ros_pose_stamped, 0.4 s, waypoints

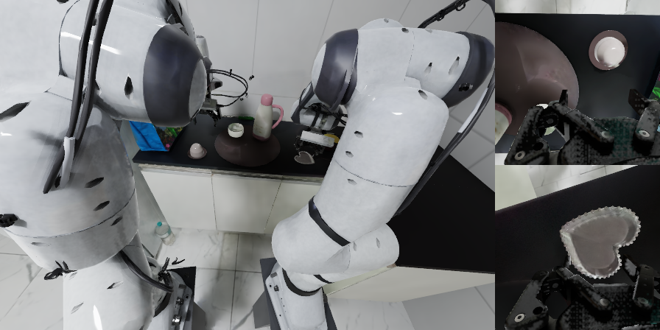R 509 -420 33, -1 0 -100, 42 91 0, 77. L 602 83 161, 10 0 -99, 15 99 2, 88. Camera -114 8 611, 69 -14 -71, -13 -99 7
right_pose: {position: {x: 0.5094, y: -0.4197, z: 0.0331}, orientation: {x: -0.217, y: -0.976, z: -0.001, w: 0.004}}
right_gripper: {position: 0.0767}
left_pose: {position: {x: 0.6021, y: 0.0827, z: 0.1609}, orientation: {x: 0.074, y: 0.996, z: 0.005, w: 0.050}}
left_gripper: {position: 0.0878}

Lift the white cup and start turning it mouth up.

right_pose: {position: {x: 0.5098, y: -0.4196, z: 0.0330}, orientation: {x: -0.217, y: -0.976, z: -0.001, w: 0.005}}
right_gripper: {position: 0.0565}
left_pose: {position: {x: 0.5786, y: 0.1380, z: 0.1136}, orientation: {x: 0.088, y: 0.996, z: 0.002, w: 0.002}}
